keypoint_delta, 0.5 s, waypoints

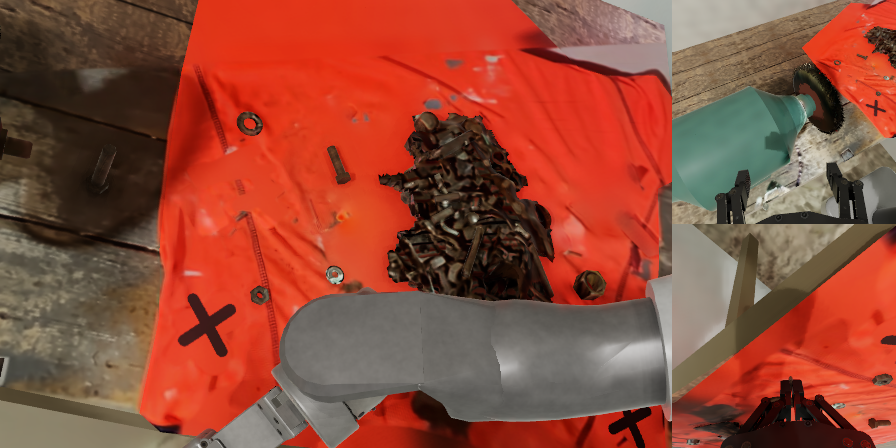R 283 715 238, 29 91 28, -69 -1 72, 3. L -177 428 198, 39 58 71, 88 -2 -47, 72. Camera 727, 34 83 44, 92 -38 0

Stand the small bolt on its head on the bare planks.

R499471515468513483475512477
